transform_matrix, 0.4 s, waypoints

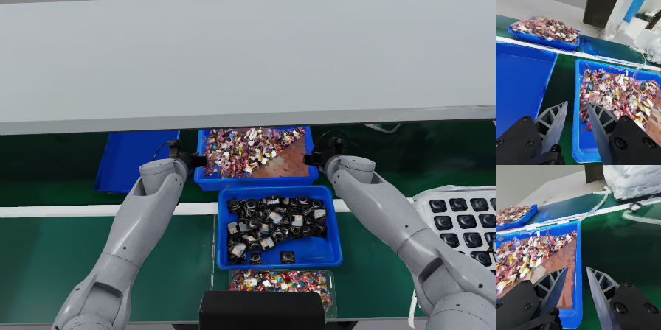R 644 -171 96, 76 17 -62, 4 -97 -22, 29. L 629 205 103, 78 -10 -62, 4 -98 20, 30. Camera -17 1 939, 59 4 -80, 2 -100 -3
right matrix: 0.644 0.042 0.764 0.644 -0.143 -0.974 0.173 -0.171 0.752 -0.221 -0.622 0.096; gripper: 0.029
left matrix: 0.627 0.040 0.778 0.629 0.180 -0.979 -0.095 0.205 0.758 0.200 -0.620 0.103; gripper: 0.030

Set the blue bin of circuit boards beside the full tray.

right matrix: 0.639 0.046 0.768 0.708 -0.138 -0.975 0.174 -0.160 0.757 -0.218 -0.617 0.047
left matrix: 0.627 0.039 0.778 0.691 0.180 -0.979 -0.096 0.197 0.758 0.200 -0.621 0.053
